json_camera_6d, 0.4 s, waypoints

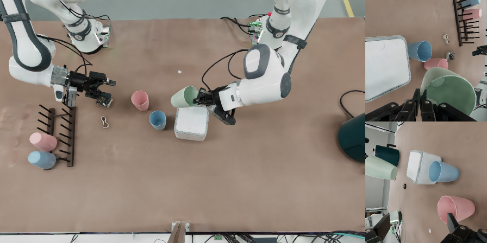R -295 -133 924, 88 17 45, -47 47 75, 84. L 55 -82 867, -67 5 74, -69 -40 -60, 3. Camera 1054, -2 -35 -94
{"right": {"position": [-0.295, -0.133, 0.924], "rotation": [0.084, 0.868, -0.489, -0.470, 0.467, 0.749], "gripper": 0.084}, "left": {"position": [0.055, -0.082, 0.867], "rotation": [-0.261, 0.916, -0.305, -0.693, -0.398, -0.602], "gripper": 0.003}}

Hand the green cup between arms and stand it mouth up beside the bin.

{"right": {"position": [-0.269, -0.127, 0.958], "rotation": [0.301, 0.834, -0.462, -0.734, 0.512, 0.447], "gripper": 0.085}, "left": {"position": [0.191, -0.055, 0.880], "rotation": [-0.317, 0.905, -0.284, -0.909, -0.376, -0.182], "gripper": 0.000}}
